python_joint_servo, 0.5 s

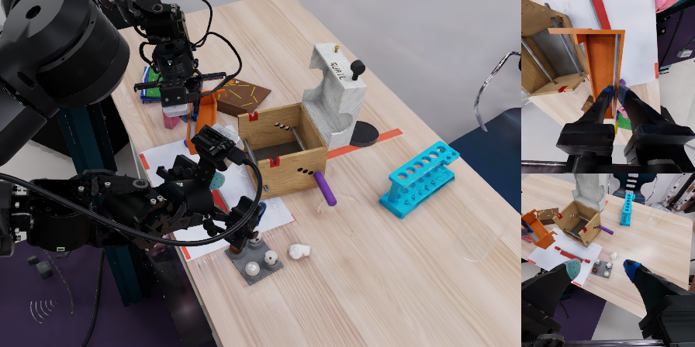R joints -64 18 34 131 27 34 -16, 162 -197 218, 74 34 -58, 41 -91 0, 69. L joints -36 -47 77 116 -26 -40 68, 184 94 121, 10 -11 -99, -92 38 -14, 6. Camera -18 -644 771, 29 62 -73, 91 -43 0
right.servo_j([-1.112, 0.323, 0.591, 2.288, 0.474, 0.602, -0.287])
right.gripper.move(0.069)
left.servo_j([-0.630, -0.820, 1.345, 2.021, -0.458, -0.706, 1.182])
left.gripper.move(0.006)

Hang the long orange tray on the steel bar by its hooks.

right.servo_j([-1.148, 0.377, 0.579, 2.283, 0.498, 0.549, -0.257])
right.gripper.move(0.070)
left.servo_j([-0.598, -0.507, 1.389, 1.743, -0.504, -0.572, 1.328])
left.gripper.move(0.000)
